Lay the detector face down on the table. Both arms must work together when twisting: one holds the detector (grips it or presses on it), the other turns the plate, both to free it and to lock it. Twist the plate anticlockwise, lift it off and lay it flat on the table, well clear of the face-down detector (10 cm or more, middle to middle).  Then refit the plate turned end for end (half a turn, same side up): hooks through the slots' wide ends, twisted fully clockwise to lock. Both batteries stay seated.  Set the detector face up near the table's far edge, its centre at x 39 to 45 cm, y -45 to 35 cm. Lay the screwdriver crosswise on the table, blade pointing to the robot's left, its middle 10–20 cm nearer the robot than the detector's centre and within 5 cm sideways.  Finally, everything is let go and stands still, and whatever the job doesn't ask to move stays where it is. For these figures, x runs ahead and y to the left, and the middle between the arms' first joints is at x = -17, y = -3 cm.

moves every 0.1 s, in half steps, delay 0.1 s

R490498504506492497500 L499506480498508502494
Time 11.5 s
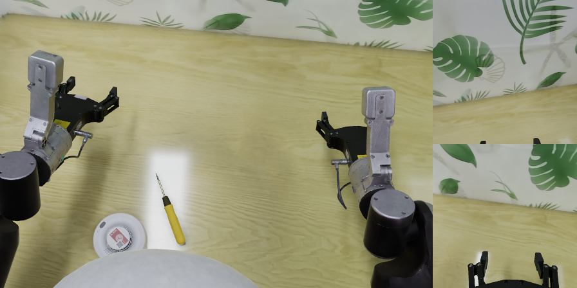C573 R554741334497559581600500503070e566731208 L446735347525556579596496472069e398727229

R481496507511486494500 L498512460498518502494
R473500508513480490500 L493518440497526505500
R467500509515476490500 L491522431495528509500
R477502506513480490500e549474490 L491518445497522507500e420436470
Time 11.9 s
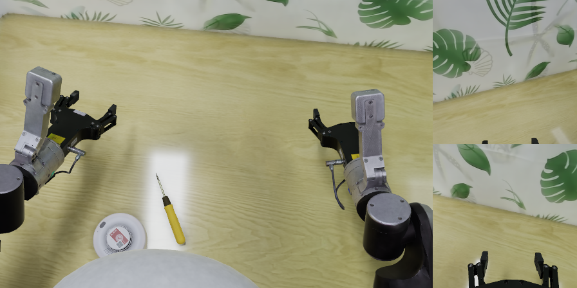C573 R550739336490551585599496514070e572728206 L447738339535557574591497459063e388721224

R477504506513480490500e546474495 L493518442497522507500e423428472
R471502509515476490500 L491522433495528509500
R475502506511480490500 L493522440495524507500
R475502508513480490500 L491522441497524507500
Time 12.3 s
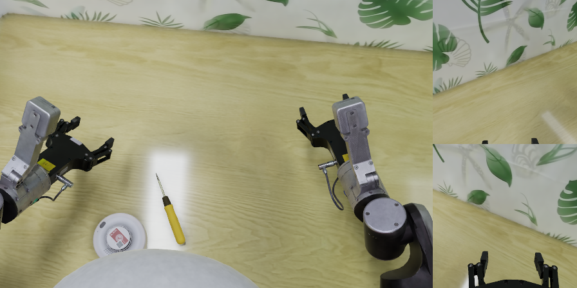C573 R544738338480543588595488528070e580724205 L446741327546560566583499444063e374707217

R469496511517478489500 L495520432497528507500
R477500508513482492500 L493522440495524507500
R475498510513480492500 L493520440495524507500
R470496513517476489500 L493522432495528507500
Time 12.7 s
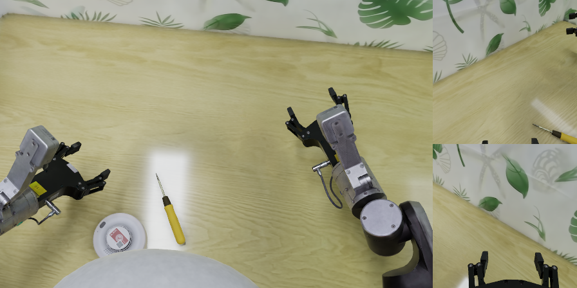C573 R538737340470535589590479539070e585721207 L445744315554563556571501430063e367695213

R475496510515480490500 L495520440495522505500
R475498510515480492500 L494520438495522505500
R469496511517478491500 L495520432497528505500
R477498510513482492500 L495518440497524505500
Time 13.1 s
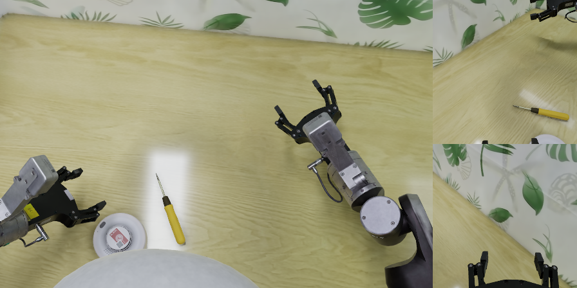C573 R532736342458527587581468549070e588719210 L445747303562566544557501418063e364686209

R479496509511484492500 L492518449495520505500
R480496511513484492500 L495516452497520505500
R481496509511484492500 L495516458497516505500
R485498508509488494500 L496512464497512505500
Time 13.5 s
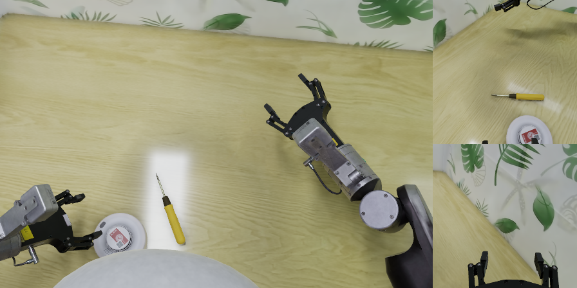C573 R527735344449522583573459556070e589718214 L444750292565568533544501410063e363680206

R491498507505492495500 L496506476498510502500
R489498506505492495500 L499504482500508500500
R487496506508490497500 L498506484498508502500
R486498504508490497500 L497506482498506502500
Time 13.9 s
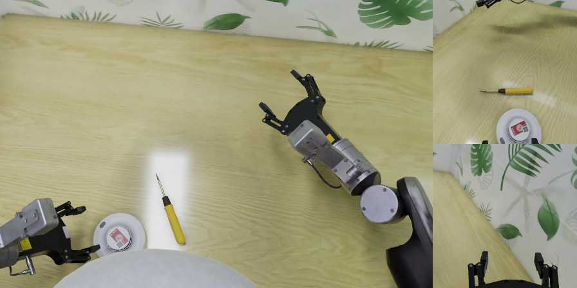C573 R524735345444520580567454558070e589718217 L444752287567569527538500407063e363678205

R487498506507490495500 L498506486500506502500
R487496506507490495500 L499504484498506500500
R487496506508492497500 L498504484498506500500
R490498504506494497500 L496504488500506502500
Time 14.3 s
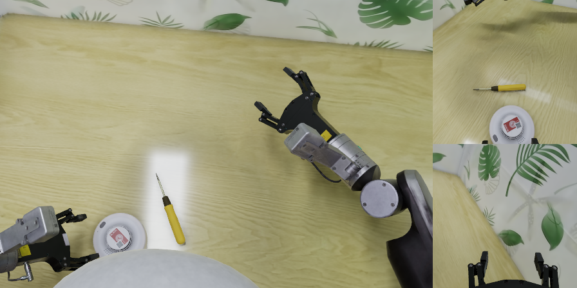C573 R522734346439517577562449560070e589718219 L444753284567570524534500406063e362677205

R494500503 L497504494
hold
hold
hold
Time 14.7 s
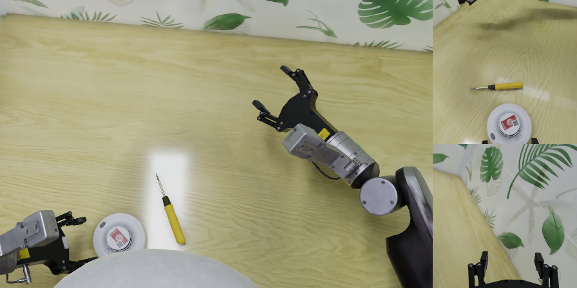C573 R521734346437517576560448560070e589718221 L443753283567571523532500405063e362677206

hold
R490498502504492497500 L513510504
R481496505510486496500 L528520508
R472494513515480494500 L544532511
R464494516519476489500 L551540512
R462490518522472488500 L544542511
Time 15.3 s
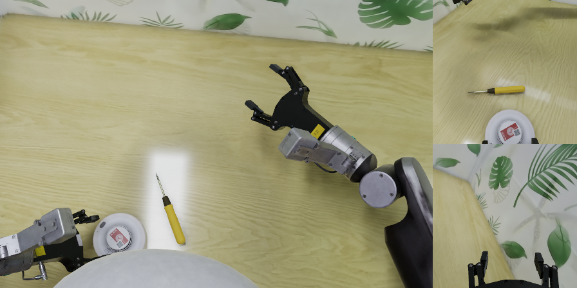C573 R516734347429514569550440563070e588719226 L449758285567571523532500405063e360679213

R462488518522472488500 L534538511
R463490520520472489500 L520530509
R460488518520472489500 L511524508
R461488520522472488500 L505518505
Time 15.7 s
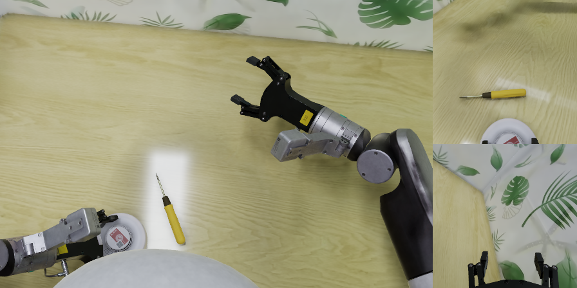C573 R508733349417511555531427561070e584718237 L455766286567571522531500405063e361684221

R460488518523472490500 L502510502
R464488518521474491500 L502504500500498498460
R470490517517480491500 L500502500500500500460
R476490516513484494500 L498502500498500500460
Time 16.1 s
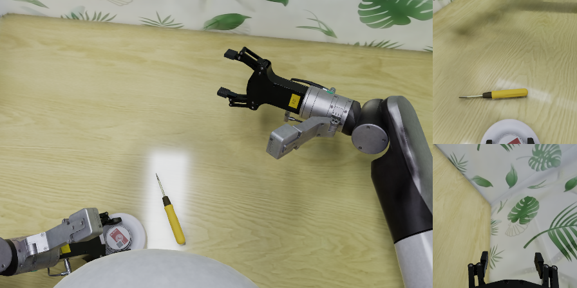C573 R501732352409510539514417554070e579717249 L456767287567570523532500405049e361687220

R485494508508490497500 L498502500498500500460
R487494508506492497500 L498502500500498500460
R487498506505490495500 L498504498500498502460
R485494506507490495500 L498504498
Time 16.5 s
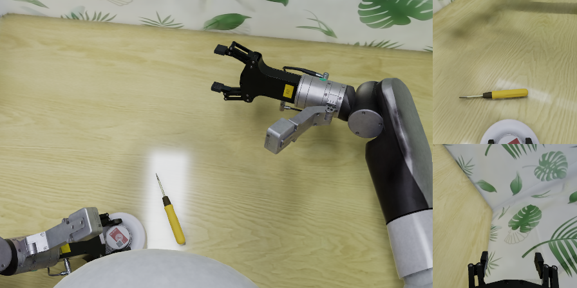C573 R497731353406511532507414550070e576715256 L456767287567570523532500405046e361687220

R485494506510490496500
R485496506508490497500
R487496508506492497500
R495496505
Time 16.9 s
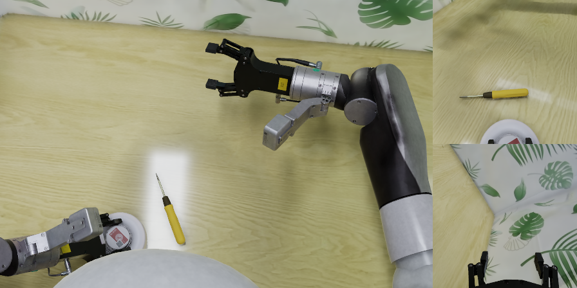C573 R494730354404512526501411545070e573713261 L456767287567570523532500405046e361687220

hold
hold
hold
R492498503504496497500 L501484504497500496490
R486498504508490497500 L503468508495498495490
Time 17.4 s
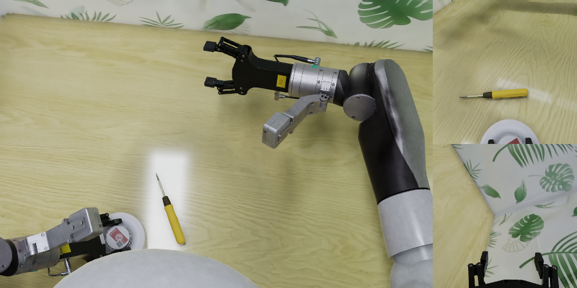C573 R494730354404513524499410544070e571711263 L456767287567570523532500405046e361687221

R477494508512484496500 L510456525492494485490
R473492510513482494500 L517452534488492478490
R476488512513486494500 L516458550487486472490
R480490511511488494500 L519464554485486470490
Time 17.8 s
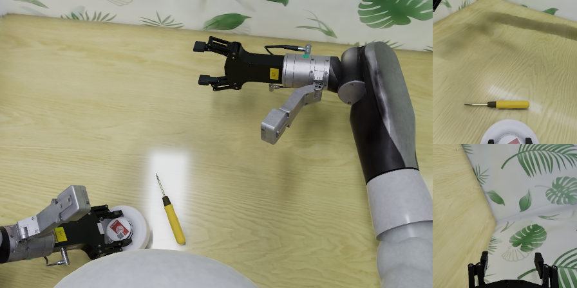C573 R489730355402514515492407536070e567706270 L457760290574564520536487408046e362688221

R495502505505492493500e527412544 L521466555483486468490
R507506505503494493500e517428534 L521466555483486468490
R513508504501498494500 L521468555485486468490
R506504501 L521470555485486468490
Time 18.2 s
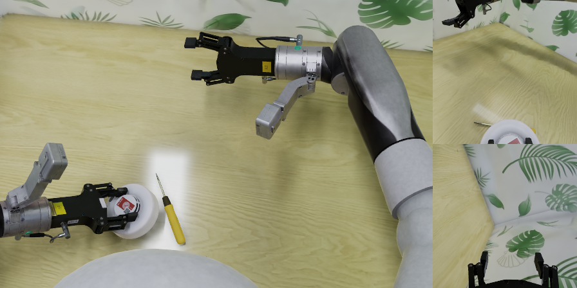C573 R487729356402516512489406533070e569694277 L461754300584550520540467415046e366697223

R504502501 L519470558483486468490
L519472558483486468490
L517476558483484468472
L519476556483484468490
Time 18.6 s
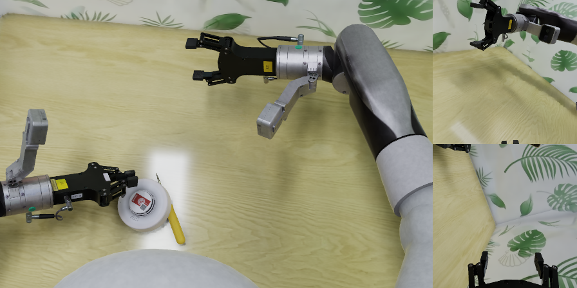C573 R488729356402516511488406533070e569692278 L464749311591533523538447424004e372706226

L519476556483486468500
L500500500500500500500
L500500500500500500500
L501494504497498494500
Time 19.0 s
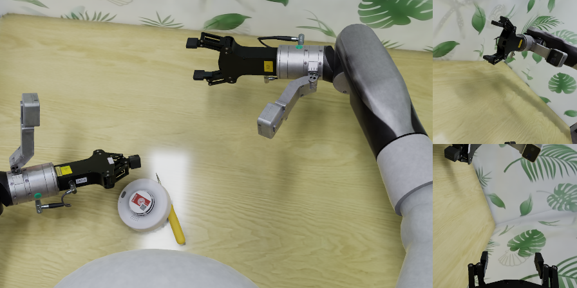C573 R488729356402516512488406533070e570691278 L466748317593525526536437431000e377712228

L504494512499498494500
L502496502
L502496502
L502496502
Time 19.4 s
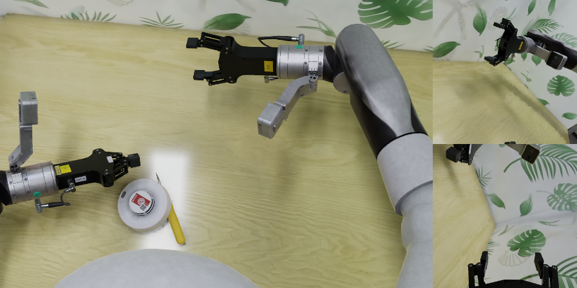C573 R488729356402516512488406533070e570691278 L466747317594523527535436432000e377712228

L502496502
R501500492493502497500 L497500492505500505540
R504500485485504494500 L489504483508502513540
R508500472478504491500 L479508471512506522540
R507500469474506490500 L474510466516506526535
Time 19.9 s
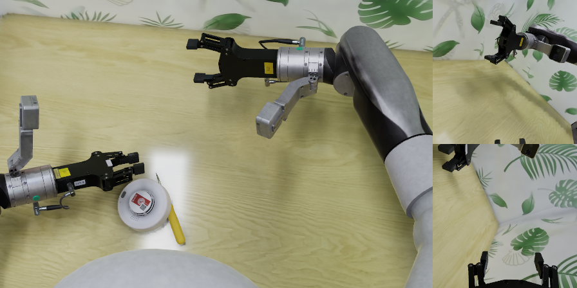C573 R488729355403519513487409540070e574689277 L465748315592527526538441429034e375710227

R509500464472506488500 L472510462518508527523
R510500462470506489500 L471512458517508530512
R510498462470506489500 L469512458517508532500
R509498466474506490500 L473512460517508528500
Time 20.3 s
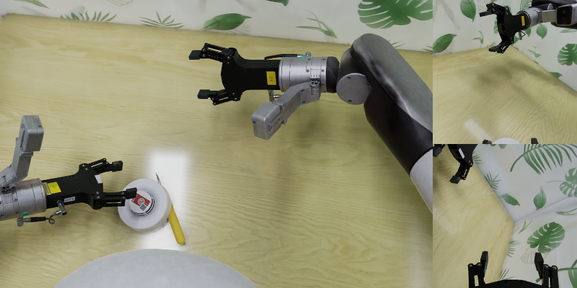C573 R490729348405529513484421560070e583683273 L459750308587542527544459420063e368701223

R505498479485504492500 L483508472509504517500
R502498486489502496500 L486506478506504513500
R500500488491502497500 L485506480508504515500
R502500490491502497500 L487504482508504515500
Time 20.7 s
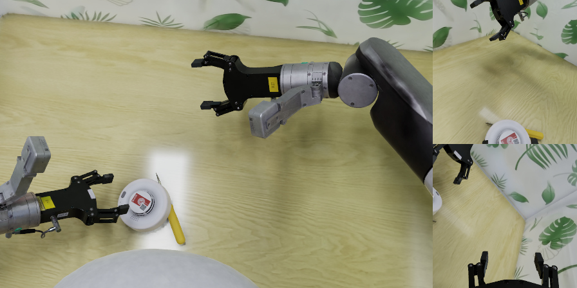C573 R491729344407535512483430569070e587680271 L456752303581551527546471416063e365694220

R502500490493500497500 L489504483506502511500
R501500494 L492502489505502507500
R499502496 L492502489505502507500
L492502489506502509500
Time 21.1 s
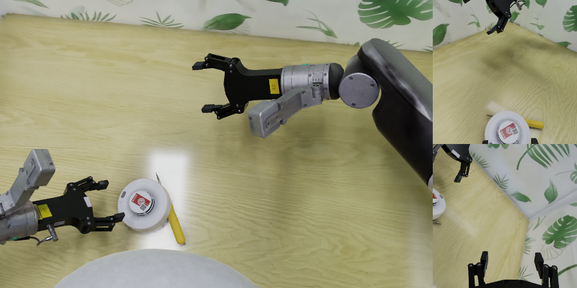C573 R491729343408536511482432571070e588679271 L454752300578556528547479414063e363689218

L492502487506502509500
L492502489505502507500
L495502495
hold
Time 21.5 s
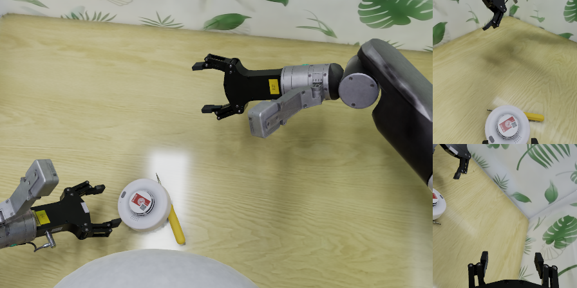C573 R491729343408536511482432571070e588679271 L452753298575559529547484413063e362687216

hold
hold
L513508508
L528516514
L541524518502500502500
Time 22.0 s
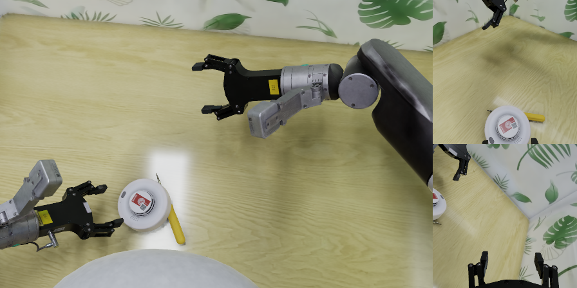C573 R491729343408537511482432571070e588679271 L454754299575559530547485413063e363689217

L544524519
L537518516
L528518514504500499500
L522518511
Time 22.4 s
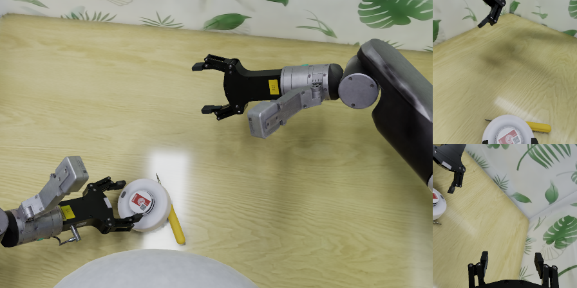C573 R491729343408537511482432571070e588679271 L461759302574560530547486413063e366697221

L519516507
L515514508
L509510505
L504510501
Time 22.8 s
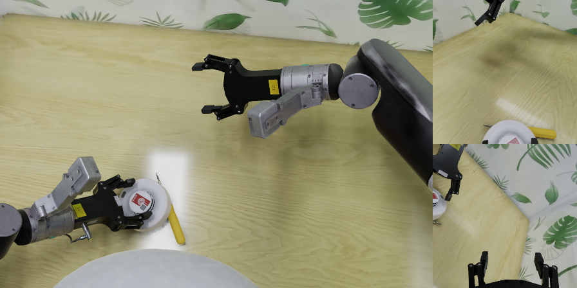C573 R491729343408537511482432571070e588679271 L464762303574559531547487412063e368701223

L504512501
L506514501
L504510501
L502510500
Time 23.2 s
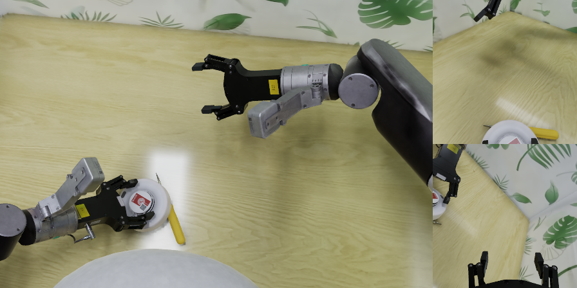C573 R491729343408537511482432571070e588679271 L465764303574559531547487412063e369703223

L502510500
L502506500500500500460
L502502500500500500460
L502500500500500500460
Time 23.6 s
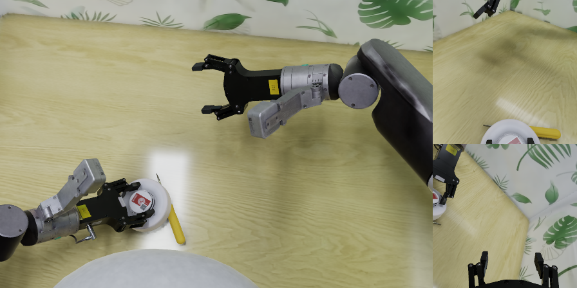C573 R491729343408537511482432571070e588679271 L465765303574559531547488412049e370703223

L500502500500500500460
L500502500500500500460
L500502500500500500460
hold
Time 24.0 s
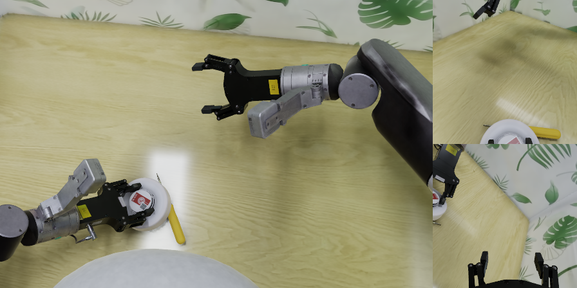C573 R491729343408537511482432571070e588679271 L465765303574559531547488412046e370703223

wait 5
L500484502495498497490
L501466504493496493490
L501454516490494485490
L502454524484492478490
L499464533480488475490
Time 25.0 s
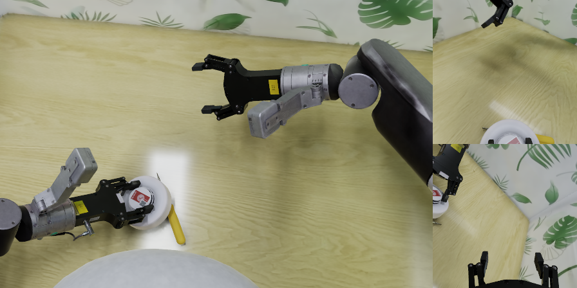C573 R491729343408537511482432571070e588679271 L466760304578556529548477416046e370703223

L501468534478488473490
L502470536477488471490
L500470538477486471490
L500472538477486471490
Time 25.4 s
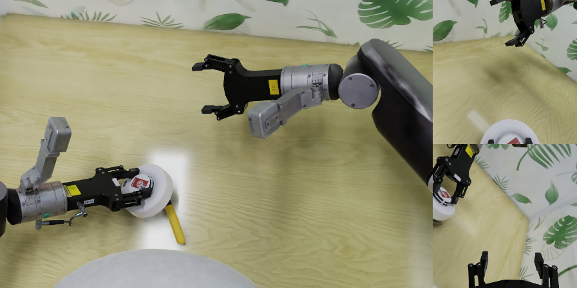C573 R491729343408537511482432571070e588679271 L466755310585545527548453426046e373708225

L502472538477486471490
L504474540477486471490
L504476540477486469490
L504476540477486469490
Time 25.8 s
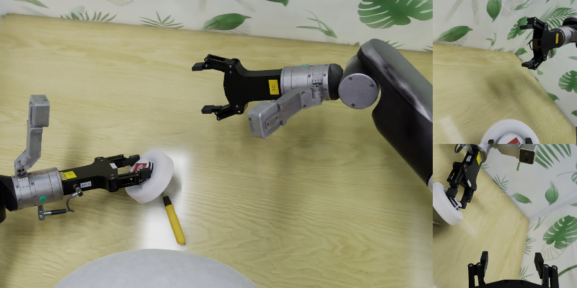C573 R491729343408537511482432571070e588679271 L466751316590533528543431442046e378713226

L504476540477486471490
L504474540477488471490
L504476540477486471490
L502476540477486469490
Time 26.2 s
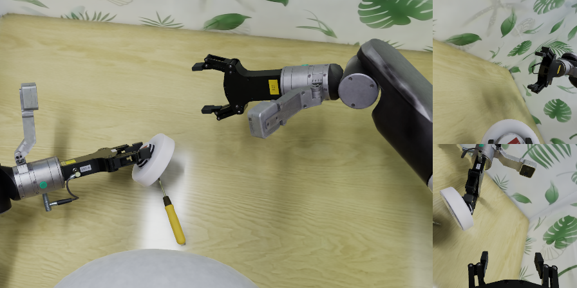C573 R491729343408537511482432571070e588679271 L467748323593520532532414460046e384719229

L504476538477486469490
L502476540477486471490
L504474538477486471490
L502474538477486469490
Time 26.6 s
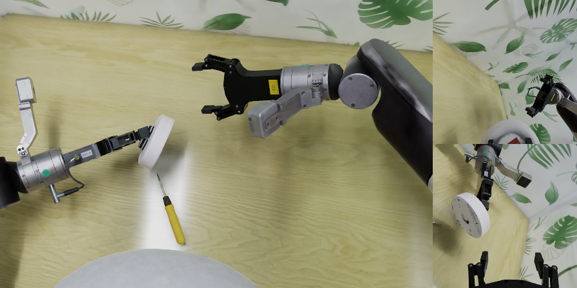C573 R491729343408537511482432571070e588679271 L468745330592507538516404479046e392724230

L504474538477486469490e524512510
L508472535477486469490e519510507
L513474528478488473490
L516472524477488471490
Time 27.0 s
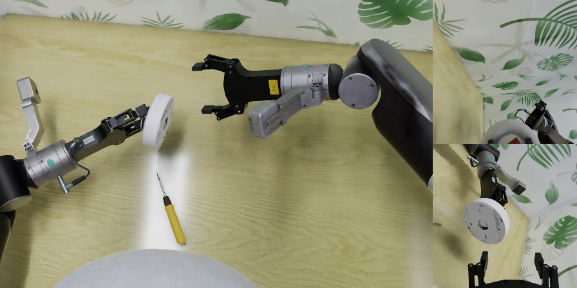C573 R491729343408537511482432571070e588679271 L470741337588496547497400498046e397727231

L514468524479488471490
L508476515487492482490e506502497
L506480511490492485490e496498499
L507484509488494488490
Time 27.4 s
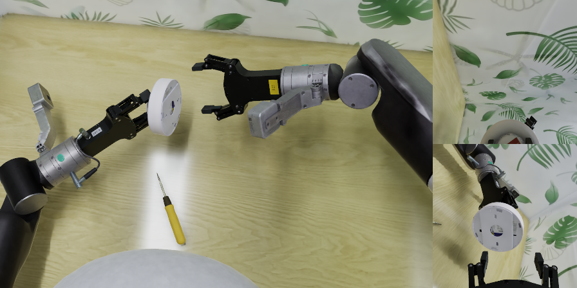C573 R491729343408537511482432571070e588679271 L472738341583489554480403511046e403729230

L511482508490494485490
L507480509492494487490
L505486505495498493490
L503486506494498491490
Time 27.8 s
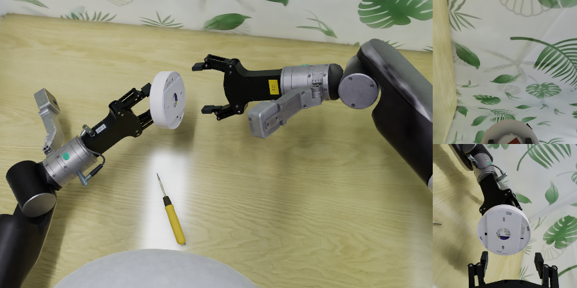C573 R491729343408537511482432571070e588679271 L474736342580487558472406518046e404730229

L506482509494496489490
L507482509492494489490
L505486505497496492490
L500490502
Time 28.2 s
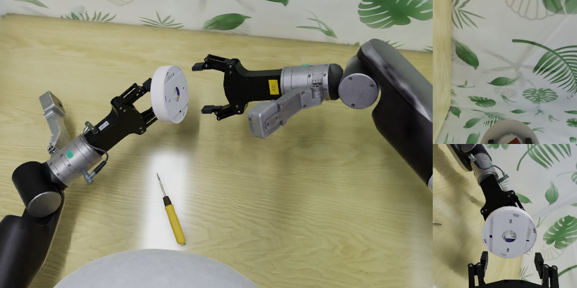C573 R491729343408537511482432571070e588679271 L475734344578486561466408522046e406730228

L498492500
L498492500
L498492500
L498492502
L498492500
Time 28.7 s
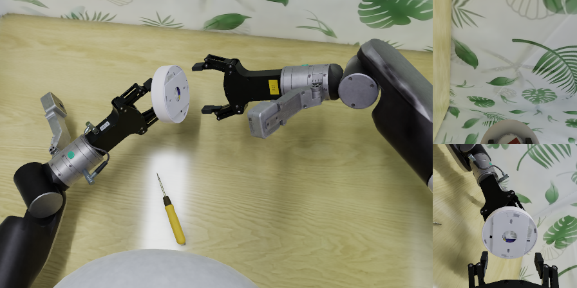C573 R491729343408537511482432571070e588679271 L475734344577485561465409522046e406730228

L498494500
L498496502
hold
hold
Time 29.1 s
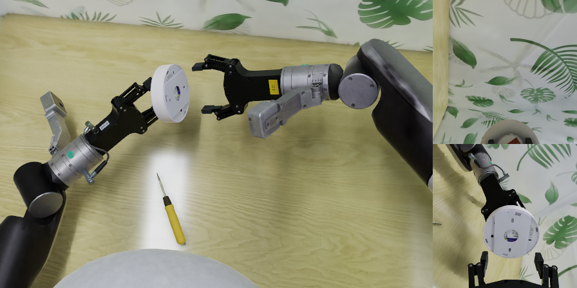C573 R491729343408537511482432571070e588679271 L475733344577485561465409521046e406730228

R488504500498502498500
R476508502496502499500
R465508499
R470508501496500501500
R476508500
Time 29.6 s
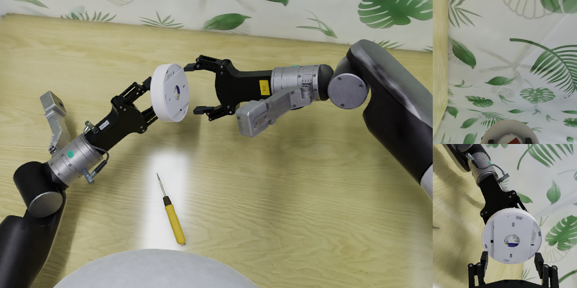C573 R487730343408538511482434573070e586679272 L475733344577484561465409521046e406730228

R480506501
R482506501498502500500
R484506502
R484504499
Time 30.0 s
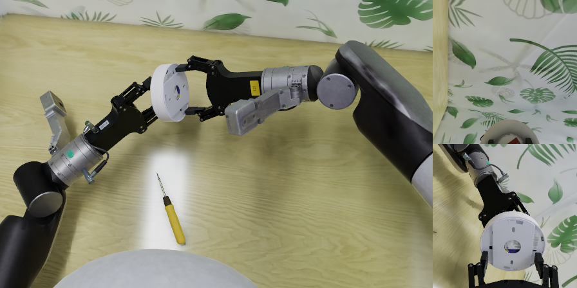C573 R484732343408538512483435574070e585680273 L475733344577484561465409521046e406730228

R484502501
R488504502
R492502501500500500460
R494500499500500502460
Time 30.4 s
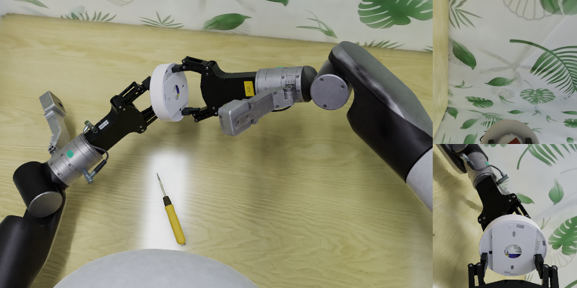C573 R482732344408538512483436575065e583681274 L474734344577485562465409521046e406730228

R496500499500498502460 L503498495
R495500497500498500460 L504498497
R495500497500498500460 L504498497
R495500497500500500460 L504496497
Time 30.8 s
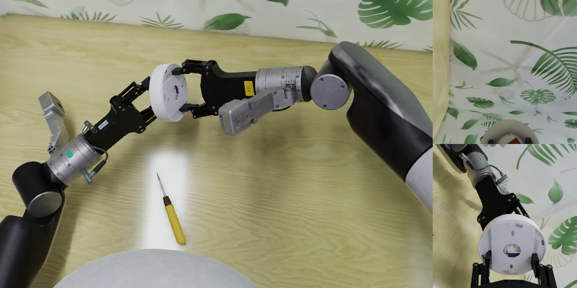C573 R482732344408537512483435574058e583681274 L474734344577485562465409521046e406730228

R495500497 L504496497
R495500497 L504498497
R495500497 L504498497
R496500499 L504496497
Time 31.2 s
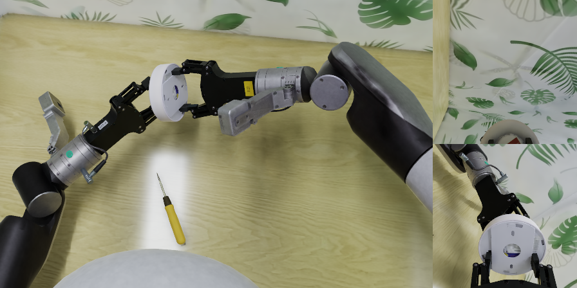C573 R482732344408538512483435574058e583681274 L474734344577485562465409521046e406730228

R495500497 L504496497
R495500497 L504498497
R495500497 L504498497
R496500499 L504496497
R496500499 L504496497500502500523
R495500497 L504496497500502500523
R496500499 L504498497500502500520
R494494499 L504502497500502500506
